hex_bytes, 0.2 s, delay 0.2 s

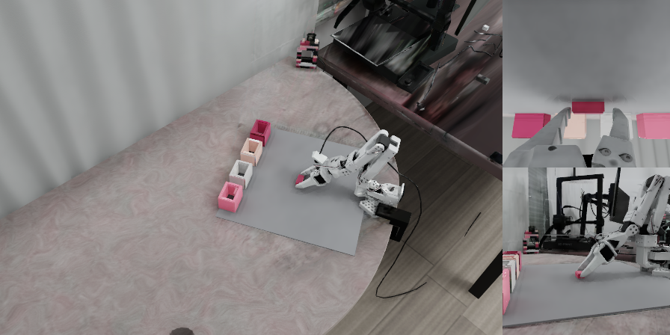R 148 1021 830, -71 64 29, -38 1 -93, 39. Camera 1040, 0 76 65, 100 0 0

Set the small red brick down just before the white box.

81980F7FB801809800D34
